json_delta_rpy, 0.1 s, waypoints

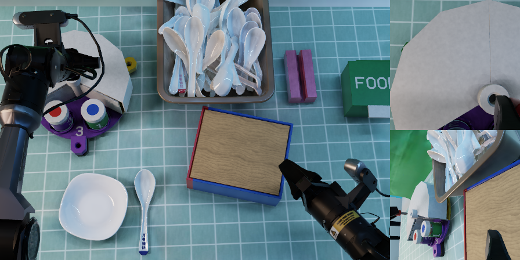R 289 -132 148, 77 50 -40, -12 -50 -86, 29. L 492 273 159, 46 2 -89, 5 -100 0, 16. Camera 53 40 1034, 33 0 -94, -1 -100 0

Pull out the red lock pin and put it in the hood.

{"right": {"position": {"x": 0.0, "y": 0.2, "z": -0.9}, "rotation": {"roll": 0.1, "pitch": 0.2, "yaw": -0.1}, "grip": 0.30}, "left": {"position": {"x": -0.4, "y": 1.9, "z": -15.1}, "rotation": {"roll": 0.3, "pitch": 1.2, "yaw": 0.1}, "grip": 0.00}}
